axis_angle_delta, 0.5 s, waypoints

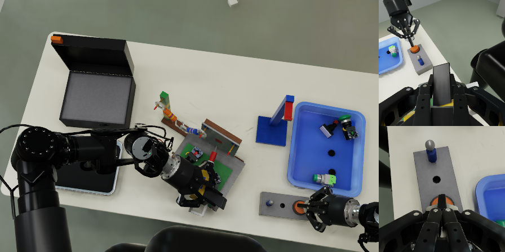R 261 -306 70, 10 55 -83, 99 -17 0, 0. L 234 -45 163, -28 -76 -59, -88 44 -15, 30. Camera 105 3 1154, 31 5 -95, 15 -99 0

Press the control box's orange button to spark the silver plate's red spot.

right position: 0.0 0.0 0.0
left position: 1.8 -0.5 0.1; rotation: -0.70 -0.05 0.72 0.7; gripper: 0.0
